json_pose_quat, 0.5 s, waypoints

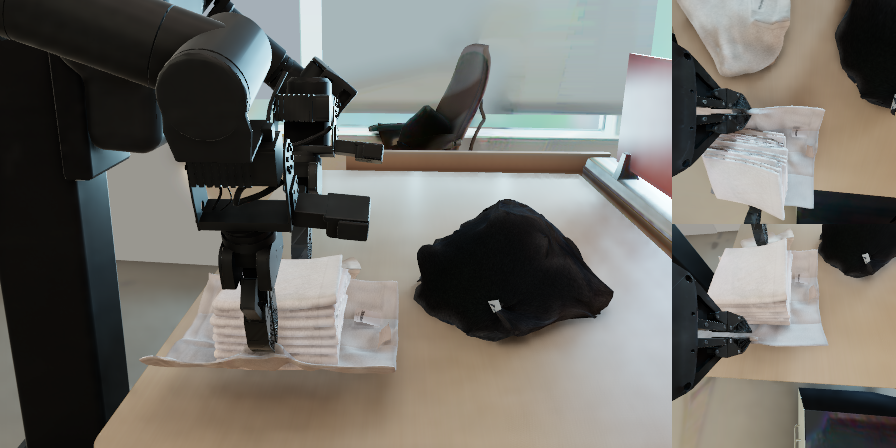R 274 -439 116, 0 34 -94, 0 -94 -34, 9. L 277 -165 114, 1 -34 -94, 2 -94 34, 9. Camera 428 -1133 478, -10 95 -29, 100 10 0
{"right": {"position": [0.274, -0.439, 0.116], "rotation": [0.175, -0.985, -0.001, 0.001], "gripper": 0.009}, "left": {"position": [0.277, -0.165, 0.114], "rotation": [0.172, 0.985, 0.008, 0.004], "gripper": 0.009}}

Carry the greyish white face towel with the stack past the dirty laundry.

{"right": {"position": [0.275, -0.448, 0.074], "gripper": 0.000}, "left": {"position": [0.275, -0.174, 0.072], "rotation": [0.173, 0.985, 0.007, -0.001], "gripper": 0.000}}
